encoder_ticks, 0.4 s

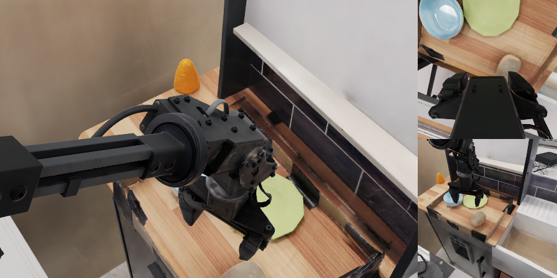R joints 9 -3 37 11 55 -17, 239 61 91, 1 12 -99, 34 -93 -11, 56. Camera 48 -179 604, 38 51 -77, 80 -59 0
2150,2016,2473,2178,2671,1852,56

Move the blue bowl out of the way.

2229,2091,2388,2152,2675,1917,26
